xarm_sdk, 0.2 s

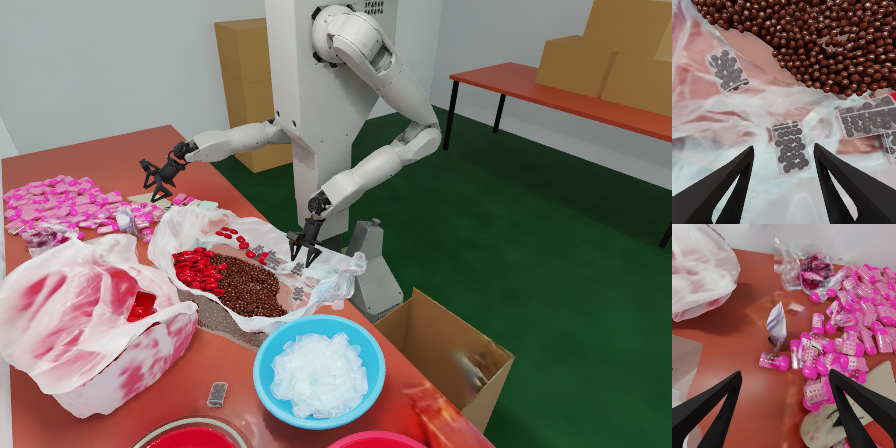R 583 -307 191, 75 -10 -65, 1 -99 16, 89. L 220 207 43, 53 20 -83, 36 -93 0, 61. Base. Camera 723 1207 967, -45 -69 -56, -84 55 0
right.set_servo_cartesian([582.7, -306.6, 191.4, 165.9, -48.1, 11.1])
right.set_gripper_position(838)
left.set_servo_cartesian([220.5, 206.6, 42.8, -179.9, -34.3, 20.8])
left.set_gripper_position(576)
base.move(0.0, 0.0, 0.0)

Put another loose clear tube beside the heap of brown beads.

left.set_servo_cartesian([223.3, 203.5, 29.7, -180.4, -34.5, 22.2])
left.set_gripper_position(579)
